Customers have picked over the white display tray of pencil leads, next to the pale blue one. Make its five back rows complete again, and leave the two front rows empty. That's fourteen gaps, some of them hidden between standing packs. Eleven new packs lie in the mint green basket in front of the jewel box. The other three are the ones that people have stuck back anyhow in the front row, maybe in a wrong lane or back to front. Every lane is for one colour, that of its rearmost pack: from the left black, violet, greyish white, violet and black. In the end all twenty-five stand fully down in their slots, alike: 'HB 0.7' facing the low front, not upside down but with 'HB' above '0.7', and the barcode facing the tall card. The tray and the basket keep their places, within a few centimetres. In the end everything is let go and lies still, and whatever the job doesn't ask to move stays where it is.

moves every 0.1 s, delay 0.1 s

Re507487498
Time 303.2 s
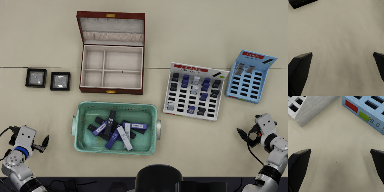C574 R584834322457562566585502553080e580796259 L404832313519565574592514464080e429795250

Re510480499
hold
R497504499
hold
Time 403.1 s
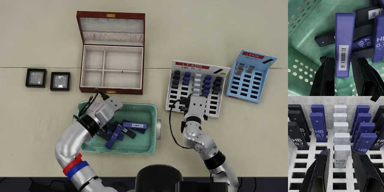C574 R538820345519544588598495481029e561810271 L459828320497600498568501427019e444772291

R500484493500499501510 L502455511512512508490
R500483492500498501510 L502467521519519513490
R500483490501494503506 L503474530526524516490
R500486489501491504500 L504472535529526516490
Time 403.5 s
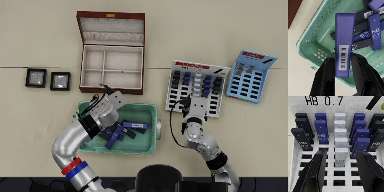C574 R538814342516544588599496484038e563809271 L460814326487597520551524417019e444763290

R500488487501488506500 L505472536530526516490e498485494
R498489486501487507500 L506470537531527516490e497484493
R498488485501486507500 L507473534528526515490
R497487485501486507500 L508475533528527516490
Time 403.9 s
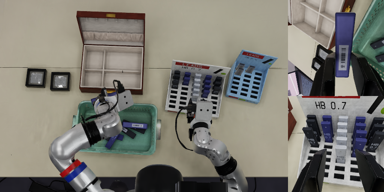C574 R538810337500543590600503498038e569806266 L462804338484580557517559421019e443759288

R498487485501486507500 L508471536530527516490
R498487484502486507500 L509469536531527516490
R499487484502486507500 L511468536531527516490
R499486485502486507500 L512467536531528516490
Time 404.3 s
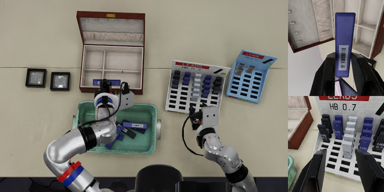C574 R537807331481541589598510516038e574803260 L465795350496553585484583447019e440758286

R499485486502487508500 L513467533531528516490
R500485485502487508500 L513469530531528516490
R500486485502487507500 L517472523531528516490
R501485485502487507500 L520472518531528515490
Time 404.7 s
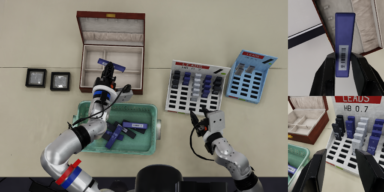C574 R537802325463537585593518532038e578800254 L469785360521519596459591491019e439760285

R500485486502487507500 L525474511531528513490
R501486485502487507500 L530475505530529512490
R502487486501487507500 L533477498530529511490
R504488486501487506500 L535478493530528511490e510516513
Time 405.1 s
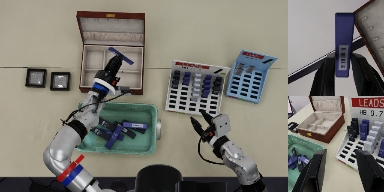C574 R535797319445530578584526549038e580798249 L479777363553490584453579539019e440764287

R504488486501487505500 L539482485530529510490e512517514
R505489486501488505500 L541479480531529508490
R504489486501488506500 L545478475531530507490
R504490486501489506500 L544482473529529506490
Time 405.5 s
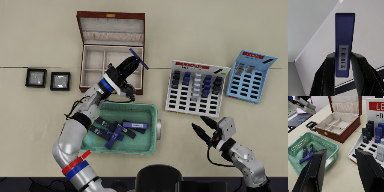C574 R535793314431524568572530563038e581796246 L494772356581471551470554579019e447769293

R504490487500489505500 L543486471528529507490
R505491488500489505500 L541488470528529508490
R505491488500490505500 L539494466525530511490
R504492489500491504500 L536499463523530513490
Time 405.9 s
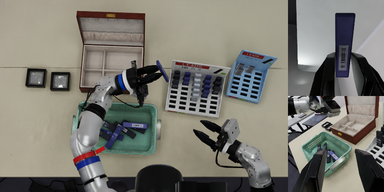C574 R536789309420517557559534573038e582794245 L512768344595468504503523597019e458771298

R504492490501492504500 L530514457516529519490
R504493491501493504500 L526524452511528524490
R501493494501494504500 L519537448503526530490
R497494496500494503500 L515546445498524533490
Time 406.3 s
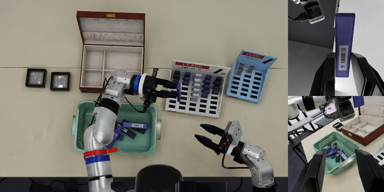C574 R536787305413513548550535580038e582794246 L522774328594495466535513593019e465768300

R494497499499496502500 L507548451494517532490e489485496
R492500501498497502500 L502547456492513530490e491490497
R492500502 L500537465493509523490
R493501503 L501529472494507519490
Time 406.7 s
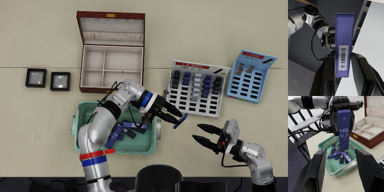C574 R533786305411511544545535582038e582794247 L524789312582524448543534584019e463763299

R496501501 L499516486497503511490
L499507495499501505490
hold
hold
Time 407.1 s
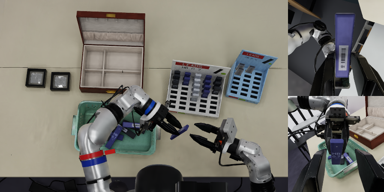C574 R532786306411511544545535582038e582794249 L524793308578530445542540581019e463762299

hold
hold
hold
hold
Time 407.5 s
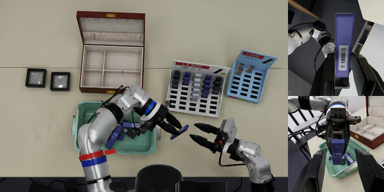C574 R531786306411511544545536582038e582794248 L524793308578530445542540581019e463762299

hold
R493501503
R484502504
R478503503501499501500
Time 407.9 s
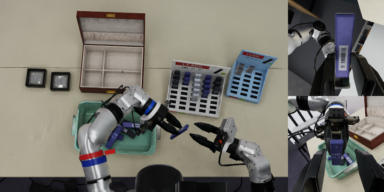C574 R530786307412511545546536581038e582795249 L523793308578530445542540582019e463762299

R479505501
R487504500
R493502499
R497501499500499500471
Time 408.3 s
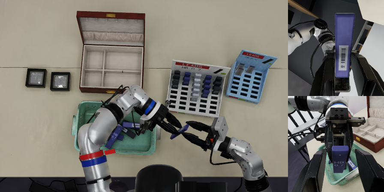C574 R525787308411510545545536581038e581797252 L524793308578530445542540582019e463762299

R497500499500499500471
R497500499500499500484
R498500499500500500490
R498500499500500500490
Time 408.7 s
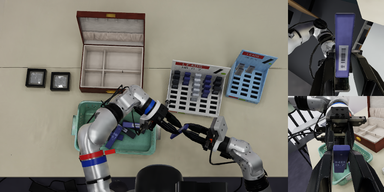C574 R525787308411510545545537582019e580797252 L523793309578531445542540582019e463762299

R499499499501499500490
hold
hold
L501500499500500500540
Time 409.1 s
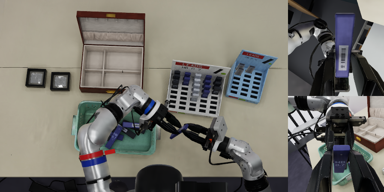C574 R525787308411510545545536582019e580797252 L523793309578530445542540582019e463762299

L501500499500500500540
L500500500500500500540
L499500501500500500520
L499500501500500500507
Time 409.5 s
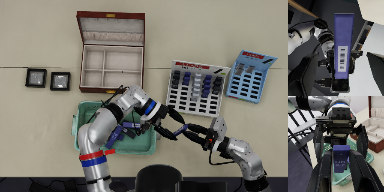C574 R525787307411510544544536582019e580797252 L524793308578530445542540582069e463762299

hold
hold
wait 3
L489497507499498500500
L477493513498496500500
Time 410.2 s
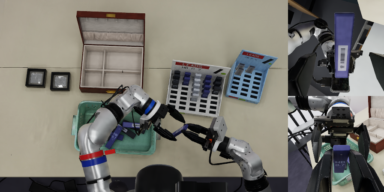C574 R525787307411510544544536582019e580797251 L523792309578530445542540582069e461761298

R505503499499502500490 L473494514492485500500
R510505497499503499490 L475499511486475501500
R510504504500507497490 L478502505480468501500
R506501512501511495490 L481504502478466501500
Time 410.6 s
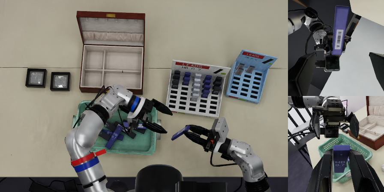C574 R527789307413511547548537580019e580797250 L513791315590525466518550585069e451760294

R502501519501515493490 L483505501477466502500
R501502521499517493490 L484506499476467503500
R500504524498518492490 L486508498474469505500
R500506525497519492490 L487511496473469506500
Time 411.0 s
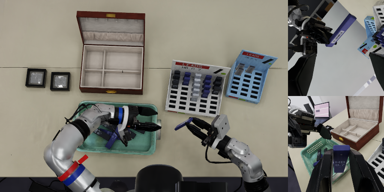C574 R528789316426518565567531567019e580797253 L505792317597525501481570568069e439757284

R500506525497520491490 L490514494471471507500e482502475
R500508525497520491490 L491516492470471508500e485503477
R500508525497520491490 L493514490470473508500
R501508525497521491490 L493513490470473508500
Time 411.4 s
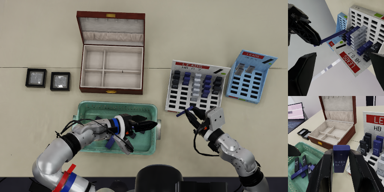C574 R528791327448527581585523547019e578797261 L500796316587540527453583530069e434757276

R501508525497521491490 L490515492468473508500
R502509525497521491490 L487518494467472508500
R503510526497521491490 L484518495467472507500
R504509527497522490490 L482518496467472507500
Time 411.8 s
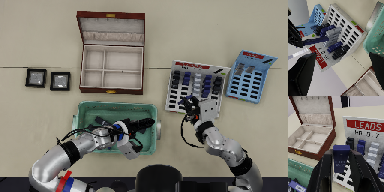C574 R528792336472533590596515524019e573798271 L496800315571561536442579482069e432755273

R505508526498521490490 L479518497466473507500
R506507524498520490490 L477518498465473506500
R506507522498518490490 L476517500465473506500
R505504520499517491490 L475515502466473505500
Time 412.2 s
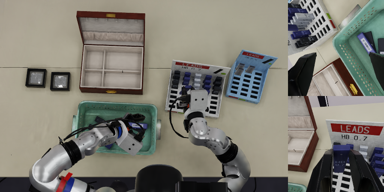C574 R529795346497538593600506501019e566798281 L488805315553580529449557435069e434754274

R505503518500515492490 L474514502467474505500e505503512
R505501516500513493490 L474513503467474504500e505505514
R504499513501511494490 L477510503471477504500
R503498511501509495490 L481506504475480503500
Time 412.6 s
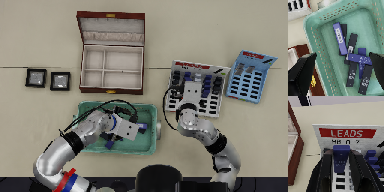C574 R530797352514539591599498485019e560797286 L479810317540591509471522407069e436754278

R502497507502506497490 L484507502480484503500
R501496504502503498490 L486507502483486502500
R500495501 L491505500490492502500
R499494501 L495503499495496501500
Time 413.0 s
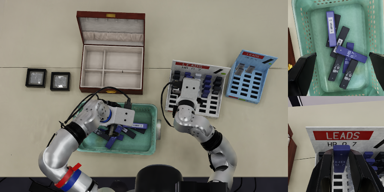C574 R531798353520539590598495480019e558797287 L475812318537593497487503401069e439754282

R498494501 L498502498
R498494501 L499502498
R499495501 L499502498
R499497500 L499502498
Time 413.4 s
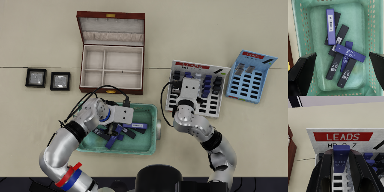C574 R531797353520538590598495480019e557797287 L474812318536593497488502401069e439754282

R499498500 L499502498
L499502499
hold
hold
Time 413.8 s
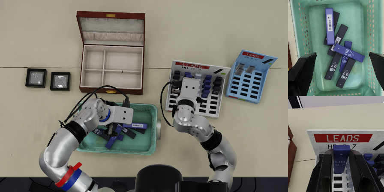C574 R530796353520538590598495480019e557796287 L474812317536593496488500401069e439754282

hold
hold
R501511500 L492500499502505506464
R501521500 L484501498505509511465
R501532501 L473508498508516519478
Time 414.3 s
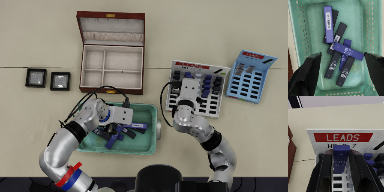C574 R531799353521538590598494480019e557798286 L472812317531595496483502401038e439754282

R501536503 L466516497510519523500
R502532503 L464527497510520524500
R502526503 L466534498510519523500
R502515502 L473534498508516519500
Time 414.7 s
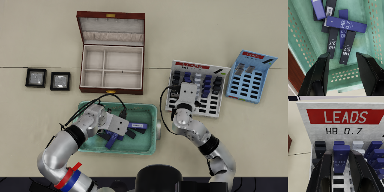C574 R530810354520537591598495480019e557802283 L461820316505600504460505408034e438754281

R502508501 L478530499506512515500
R501504500 L487517500504507508500
R502503499 L493507501502503504500
R501503499 L498501500
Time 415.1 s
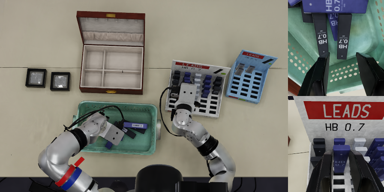C574 R531811354520537591598495480019e557803282 L456827316494599509449505414034e438756283

R501503499
R501502499
R501502500
hold
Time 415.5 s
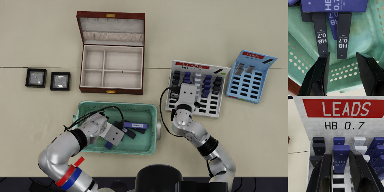C574 R531812354521537590598495480019e557803282 L456827316493599509449504414034e438756283

hold
hold
L499503501
R500501500 L499506501500500501500
R500502499501500500490 L498508501
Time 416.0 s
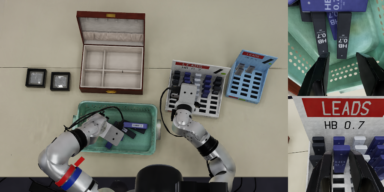C574 R531812354521538590598495480019e557803282 L456828316493599509449504414034e439757283

R500502499 L498508500500500502500
R499502500 L498508501
R499500500 L498506501
L498506501
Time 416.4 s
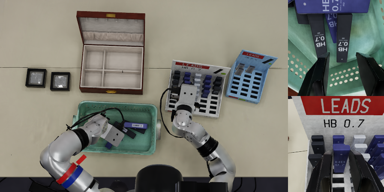C574 R531813354521537591598495480019e557804281 L456831316492599509448503414034e439758285

R499502500 L498507501500500501500
R499502500 L499509500
R499503500 L498509500
R499502500 L498507500500499501500
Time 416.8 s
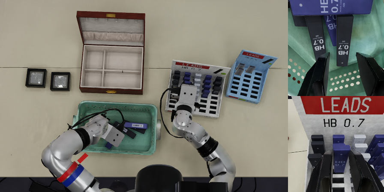C574 R531813354521537591598495480019e557804281 L456833316491599509448503415034e440759286

R499503500 L498507501
R500504500 L499507501
R500505500 L499507500
R499506500 L499506500
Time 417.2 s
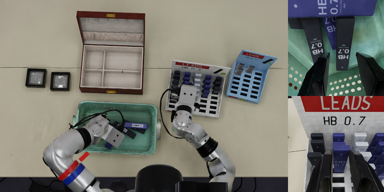C574 R531815354521537591598495480019e557804281 L456836316490599509448503414034e441761287

R499508500 L499505500
R499507500 L499504500
R499507501 L499503500
R499507501 L499503500
